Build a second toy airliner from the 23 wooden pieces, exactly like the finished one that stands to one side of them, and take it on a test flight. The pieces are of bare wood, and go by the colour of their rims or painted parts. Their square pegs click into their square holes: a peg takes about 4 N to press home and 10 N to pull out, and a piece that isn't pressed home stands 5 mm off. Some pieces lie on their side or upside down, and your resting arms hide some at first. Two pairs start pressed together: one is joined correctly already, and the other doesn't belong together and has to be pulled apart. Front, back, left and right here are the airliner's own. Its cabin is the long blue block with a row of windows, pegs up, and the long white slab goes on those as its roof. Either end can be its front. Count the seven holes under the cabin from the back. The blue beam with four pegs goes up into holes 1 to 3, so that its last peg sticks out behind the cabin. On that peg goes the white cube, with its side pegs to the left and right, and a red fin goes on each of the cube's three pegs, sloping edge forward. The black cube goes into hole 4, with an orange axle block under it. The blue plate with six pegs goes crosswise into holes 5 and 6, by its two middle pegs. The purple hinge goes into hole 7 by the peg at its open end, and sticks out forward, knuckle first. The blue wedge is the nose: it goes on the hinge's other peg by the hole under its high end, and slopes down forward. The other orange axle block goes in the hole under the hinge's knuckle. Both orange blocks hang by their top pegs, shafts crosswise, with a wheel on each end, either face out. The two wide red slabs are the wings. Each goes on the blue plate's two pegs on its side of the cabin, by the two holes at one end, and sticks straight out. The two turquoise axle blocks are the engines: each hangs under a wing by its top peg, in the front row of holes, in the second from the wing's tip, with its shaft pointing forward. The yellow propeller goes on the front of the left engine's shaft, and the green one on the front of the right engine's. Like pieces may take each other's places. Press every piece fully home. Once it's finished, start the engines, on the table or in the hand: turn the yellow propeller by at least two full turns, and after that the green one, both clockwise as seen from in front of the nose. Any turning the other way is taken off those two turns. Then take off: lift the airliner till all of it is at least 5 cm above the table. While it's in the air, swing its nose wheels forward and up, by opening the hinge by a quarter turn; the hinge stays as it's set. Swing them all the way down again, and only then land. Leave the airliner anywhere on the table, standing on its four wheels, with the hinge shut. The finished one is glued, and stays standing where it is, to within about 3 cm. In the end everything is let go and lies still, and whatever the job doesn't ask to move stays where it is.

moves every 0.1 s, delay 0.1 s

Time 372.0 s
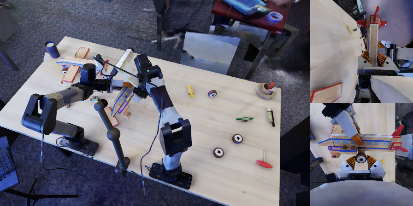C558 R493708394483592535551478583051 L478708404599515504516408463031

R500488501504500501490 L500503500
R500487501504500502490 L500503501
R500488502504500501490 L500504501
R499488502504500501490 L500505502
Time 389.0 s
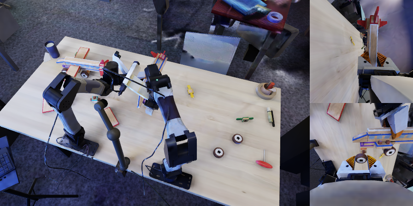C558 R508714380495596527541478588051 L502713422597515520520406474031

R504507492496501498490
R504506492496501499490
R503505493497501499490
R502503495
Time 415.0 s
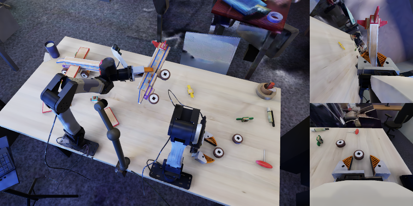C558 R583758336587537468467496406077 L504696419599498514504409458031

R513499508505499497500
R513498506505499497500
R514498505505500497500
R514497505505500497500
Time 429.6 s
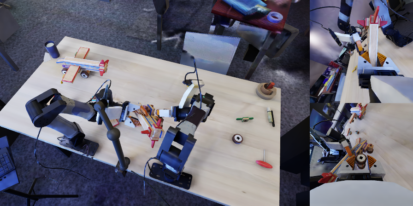C558 R514715370421550536562562548051 L497716362594505467474573436031

R498506496
R498506496
R498506496
R499505497
R500504497
R500503498 L500500502
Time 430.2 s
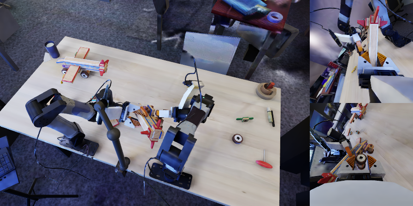C558 R514715370421549536561564547051 L497716361594505466473572436031

R500503498 L500499502
R500503498
R500502498
R500502498
R500502498
R501502499
R501502499
R501502499
R500501499
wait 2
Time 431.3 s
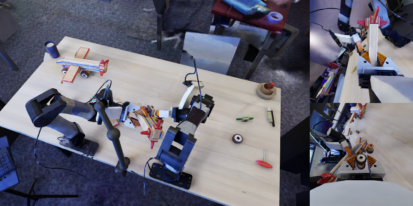C558 R514716369421550536561564546051 L497716361594505466473572436031

hold
hold
hold
hold
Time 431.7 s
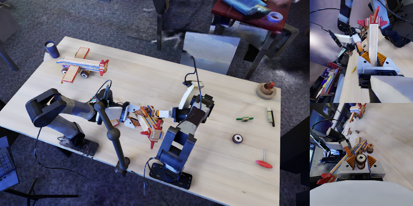C558 R514716369421550536561564546051 L497716361594505465472572436031

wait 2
R502496498
R503493497501501500490
R503494497
R504496498
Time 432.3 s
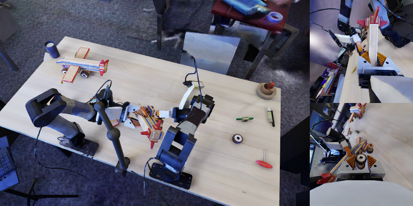C558 R514716369421550536562564546051 L497716361594505465473572436031

R502498501
R501499504
R497499505
R495498505
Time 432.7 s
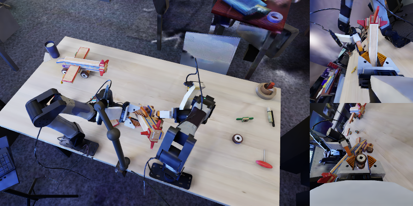C558 R515716369421550537562564545051 L497716361594505465473572436031

R495496503
R494493499
R498493496
R501494494
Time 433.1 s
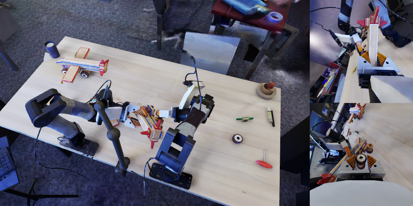C558 R514715369422551537563563546051 L497716361594505466474573437031

R504497496
R505500497
R504500499 L500502501
R503502504 L500504500
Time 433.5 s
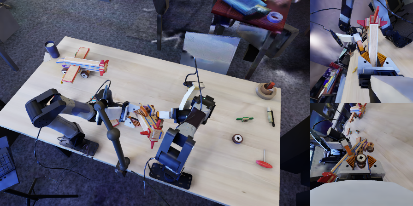C558 R514715368421550536562564546051 L497715361594504466474573437031

R502503506 L500504500
R500503506 L500504500
R499503505 L500504500
R500503504 L500504500
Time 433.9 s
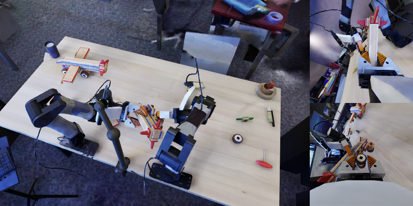C558 R514715368421550536561565545051 L497715361594504466474573437031

R501502502 L500503499
L500502499
L500502499
L500502499
L500502499
L500502499
hold
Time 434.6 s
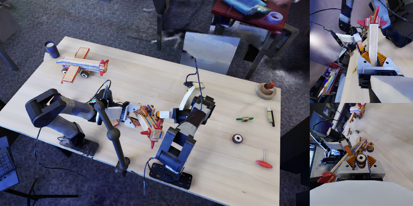C558 R514716368421550536562565545051 L497716361594504466474573437031

hold
hold
R499502499503500498490
R498504497504500497490
R498503497503500497490
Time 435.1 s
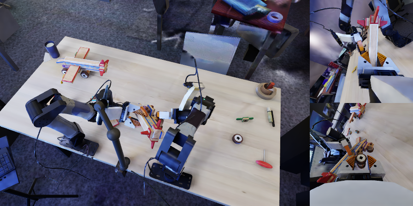C558 R514716368422550537562563546051 L497716361594505466473572436031

R498503497499500499490 L500497502501500498490
R498504497495499500490 L501494504502498497490
R498504496494499500490 L502493505502498497490
R498505495495499499490 L502490506503497496490
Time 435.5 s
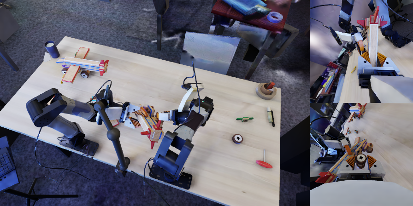C558 R514717367423551539564559549051 L497717361594505466473572436031

R498505494495498499490 L502487508504496495490
R498506493495498498490 L503486509505496494490
R498507492496499499490 L503484510505495493490
R498508491496500500490 L504481512506494492490
R498508490497501500490 L504480512507494492490
R498509489494501502490 L504477514508493491490
R498510488490501503490 L504475516508493490490
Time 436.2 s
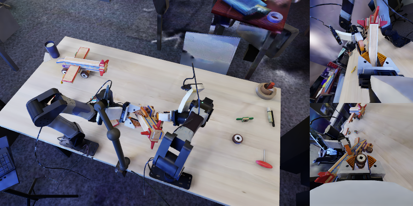C558 R514717367424550540565558549051 L497717361594505466472572436031

R498510488489501504490 L505474517508492490490
R497512486485500503490 L505471518509491489490
R496513485482498502490 L505469520510491488490
R496513485481497502490 L506468520510490487490
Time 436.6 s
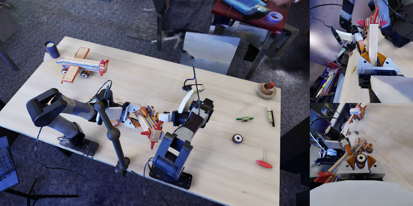C558 R514717367423550541564559549051 L497717361594505466472572436031

R497511486483496499490 L506467520511490487490
R496510486485494495490 L506467520511491487490
R496510484488494493490 L506464521511490486490
R496511482490495494490 L506462523512489485490
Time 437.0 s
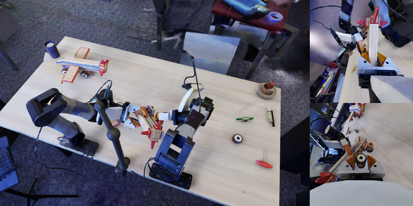C558 R514718367423551537563561547051 L497717361594506466473572436031

R497512481490496495490 L506461523513489484490
R497513479491498496490 L506458525513488484490
R497515478491499497490 L506456526514488483490
R497516477490500498490 L507455527514487483490
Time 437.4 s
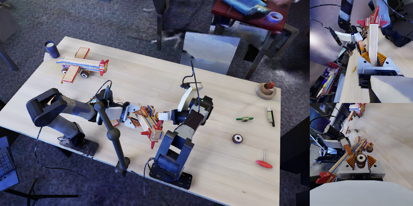C558 R514717367423552538564559549051 L497717361594505466473572437031

R497518477487500500490 L507453529514486482490
R497519477484500502490 L507450531514485481490
R497519477482500502490 L507449532514484481490
R497520476479498501490 L507446533515484480490
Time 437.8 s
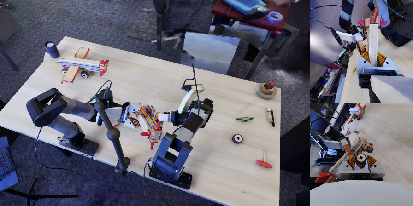C558 R514717367424550541564559548051 L497717361594505465473573438031

R496521475476496499490 L508444535516483479490
R496521474475495499490 L508443536516482478490
R496520475477493495490 L507442535516483478490
R496519474480491492490 L507443535516483478490
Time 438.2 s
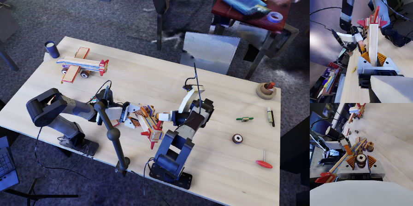C558 R514718367422550538563564545051 L497717361594505466473573437031

R496520472482491491490 L507440536517482477490
R496521470483492491490 L507437537518482476490
R496522468484493492490 L507437537518482476490
R496522469484493492490 L507437537518482476490
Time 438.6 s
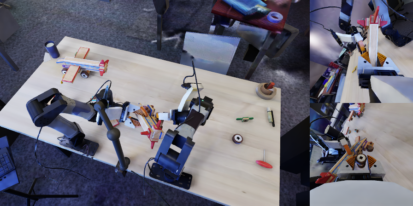C558 R514717367423552537563562546051 L497717362594505466474573437031

R496522469483493492490 L507437537518482476490
R496523469482493493490 L507438536518482477490
R496524467482495494490 L507436538518481476490
R496524467482495494490 L507435538518481476490
R496524467482495494490 L507435538518481476490
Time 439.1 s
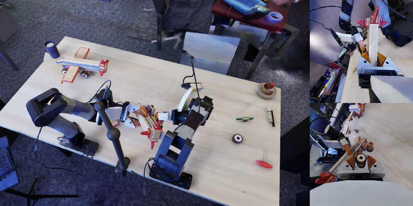C558 R514717367423552538564560548051 L497716362594505466474574438031

R496525467481495495490 L507435538518481476490
R496525467481495495490 L507436538518481476490
R500500500500500500490 L500500500500500500490
hold
L500498502
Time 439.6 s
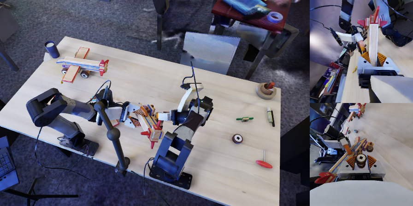C558 R514717367424552538564559548051 L497716362594505466474574438031

R501502499 L501497502
R501502499 L501498502
R501500500 L501498502
R502498502 L500498502
R502497503 L500497502
R502495505501500499490 L500497502
R503493507502500500490 L501498502
R503493507 L500498502
R503491509503501501490 L500498502
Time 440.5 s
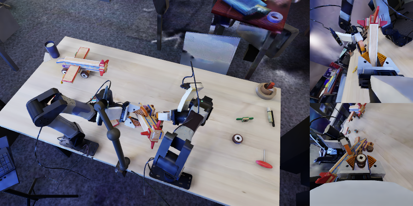C558 R514717368424552538564559549051 L497716362594505466474574438031

R503490510505501501490
R503490509505501501490
R503488511506501501490
R503486513507501501490
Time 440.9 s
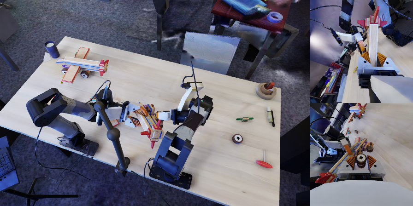C558 R514716368423552539564559549051 L497716362594504467475575438031

R503487512507501501490
R503487512507501502490
R502488511506501502490
R502488511506501502490
R502488511506501502490
R502488511506501502490
R502488510506501502490
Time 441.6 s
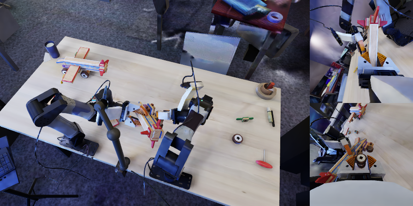C558 R514715369424551539564558550051 L498715363595504468476575439031

R501490508505501502490 L500502498
R500492506504501502490 L499504497498501502490
R500494505503501502490 L499505497498501502490
R500494504503500502490 L499505496498501502490
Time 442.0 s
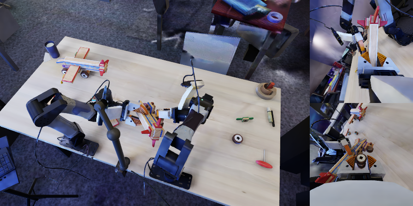C558 R514714370424551540565557551051 L498715363595503469478576439031

R500500500500500500490 L499505496498502502490
L499505496498502502490
L499505496497502503490
L499505496498502502490
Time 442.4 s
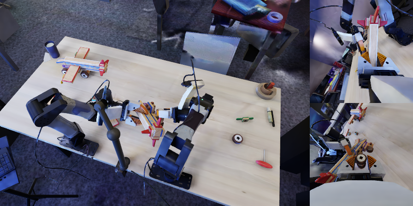C558 R514714370423550540564557551051 L498715364595503469478577440031

R498502497499500500522 L501498500500500499490
R497503495497499500522 L502490504503498496490
R504499491497499500519 L502490504503498496490
R509495485496499501500 L502489504504498495490
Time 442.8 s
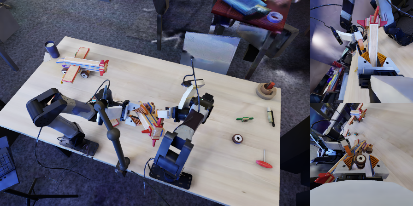C558 R515714371424550542565555552071 L498715364595503469478575438031

R509495483502499502500 L502489504505498495490
R503499482508497503500 L502489504505498495490
R501502485502496500500 L502489504505498495490
R503504490493497498500 L502489504505498495490
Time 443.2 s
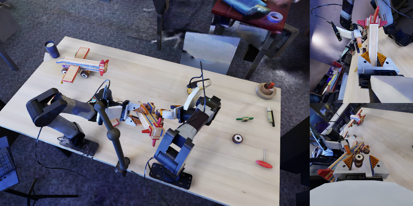C558 R521711371426547548567548556071 L498715364595503469477575438031

R512501493493500495500 L502489504505498495490
R522499493496504491500 L502489504505498495490
R527500485495510490500 L502490503505499496490
R526501478493514489500 L502492502504499497490
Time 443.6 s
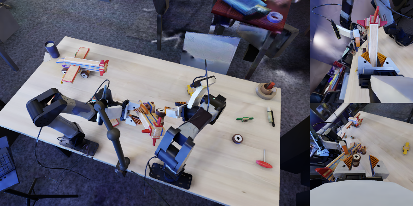C558 R527708373431548553572541556071 L498714364595502470479576439031

R523506474489517489500 L501494501502500498490
R522511473485519490500 L501495501
R523521474480520493500 L501497501
R526531475477521495500
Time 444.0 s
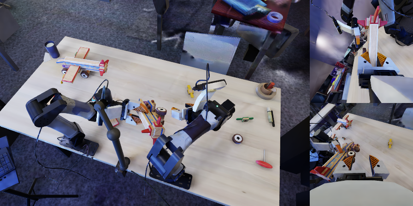C558 R536705369448556565585531542071 L498712364596501471481579441031

R527539476475521497506
R527543475475522497506
R527544476475522497500
R528544477476522497500
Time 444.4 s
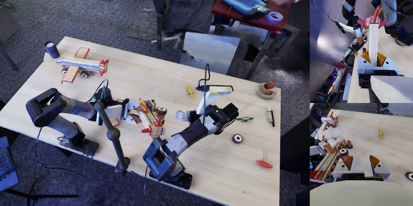C558 R545711366464567565593531520077 L499712365596500471482579441031

R530543478478523497500
R532543478479523496500
R533542478480523495500
R534540479481523494500
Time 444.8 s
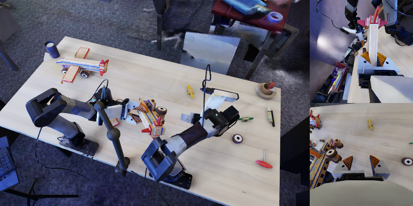C558 R553719363478576561595530497077 L499712365596500471482579441031

R536539480482524494500
R537539480483525493500
R538538480484525493500
R539538480485525492500
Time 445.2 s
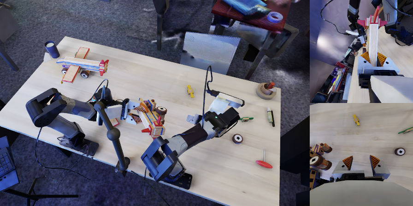C558 R563727361494583555594524475077 L499712365596500471482579441031

R541536480487526492500
R542536480488527491500
R543535480489528491500
R544533481490528490500
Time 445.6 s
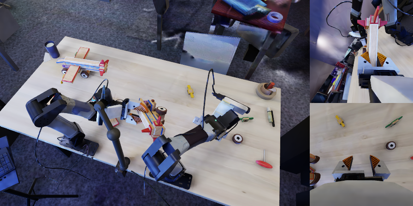C558 R573734359510586550588516455077 L499712365596500471482579441031

R546531482492529488500
R547529482493529487500
R546526482495529486500
R547523482497530485500
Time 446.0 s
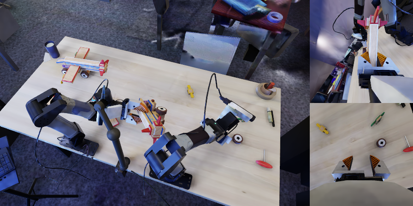C558 R584742358527586543576508436077 L499712365596500471482579441031

R546521482499530484500
R545518482501530484500
R544515483503530483500
R544513483505529482500
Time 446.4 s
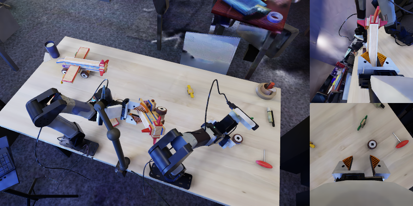C558 R594748356545581537560503420077 L499712365596500471482579441031

R543515484505527482500
R541516486505525483500
R532509487503520486500
R523501487502515488500 L505503505500498501490
